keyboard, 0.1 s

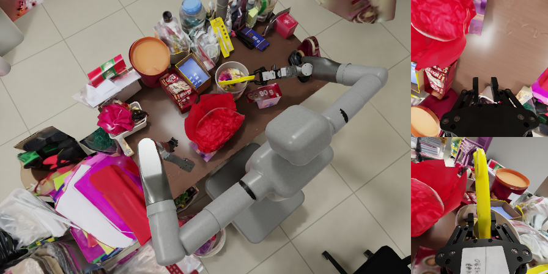R 219 1240 655, -99 -1 -17, -15 -44 89, 24. L -140 1177 298, 19 94 28, -53 34 -78, 19. Camera 1467, 0 96 28, 100 0 0

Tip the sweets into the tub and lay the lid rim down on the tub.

R> a1 r1 w4 k4 l1 x11 L> x1
